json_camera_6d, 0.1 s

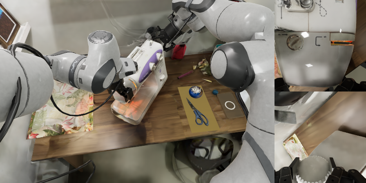R 92 -243 967, -63 47 62, 71 66 23, 63. L -83 21 792, 6 51 86, 87 40 -30, 85. Camera 867, -1 -58 -81
{"right": {"position": [0.092, -0.243, 0.967], "rotation": [0.302, -0.583, 0.754, 0.714, 0.663, 0.227], "gripper": 0.063}, "left": {"position": [-0.083, 0.021, 0.792], "rotation": [0.491, -0.766, 0.414, 0.869, 0.397, -0.296], "gripper": 0.085}}

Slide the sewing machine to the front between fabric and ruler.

{"right": {"position": [0.100, -0.237, 0.932], "rotation": [0.312, -0.551, 0.774, 0.694, 0.689, 0.211], "gripper": 0.023}, "left": {"position": [-0.097, -0.010, 0.789], "rotation": [0.519, -0.770, 0.370, 0.852, 0.431, -0.298], "gripper": 0.045}}
